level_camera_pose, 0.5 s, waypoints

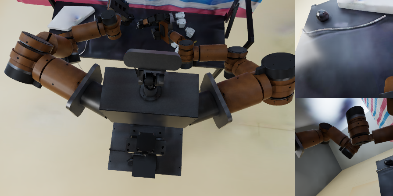R -14 1079 747, -96 -24 -16, 27 -93 -26, 75, tips -94 -69 153, -120 -146 156, -97 -166 152, -37 -90 43, -19 -109 36. L -195 1237 903, -41 91 -10, -44 -10 89, 54, tips -93 71 151, -115 138 150, -80 144 150, -36 90 44, -19 109 34. Camera 1281, 1 96 27, 100 -1 0
R497770437404476484527407474075t500500500i500500500m500500500r500500500l500500500 L451809476459591490456490589054t500500500i500500500m500500500r500500500l500500500

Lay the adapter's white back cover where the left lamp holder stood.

R512782445403523488486415450074 L451809476459591490456490589053r500500499
